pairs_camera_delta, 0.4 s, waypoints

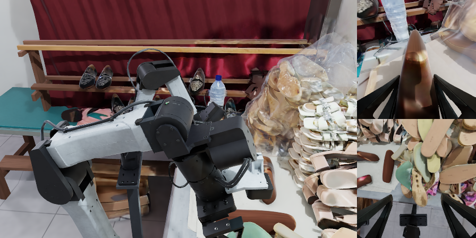R 99 189 568, 45 74 50, 3 54 -84, 98. L 162 38 1321, 35 4 94, 91 24 -35, 65. Camera 763, 0 -85 -52

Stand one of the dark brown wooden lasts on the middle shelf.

L: position x=-12 y=-37 z=-32 rotation rx=-0.2 ry=+3.9 rz=+2.9 grip=-41
